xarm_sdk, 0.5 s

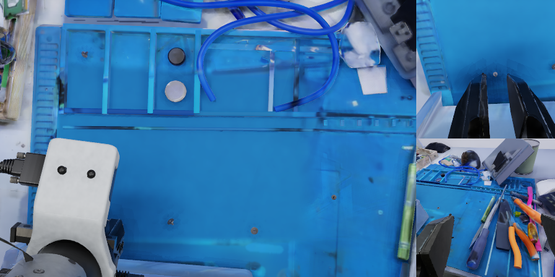R 168 -209 134, 92 27 -28, 26 -96 -4, 80. L 281 102 22, 20 -2 -98, -10 -99 0, 17. Camera 352 4 497, 1 2 -100, 3 -100 -2
right.set_servo_cartesian([167.7, -209.1, 133.9, -171.2, -73.4, 6.9])
right.set_gripper_position(850)
left.set_servo_cartesian([281.1, 102.3, 21.5, 180.0, -11.5, -5.9])
left.set_gripper_position(186)

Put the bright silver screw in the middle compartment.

left.set_servo_cartesian([278.8, 101.9, 13.8, 180.4, -11.4, -5.5])
left.set_gripper_position(147)
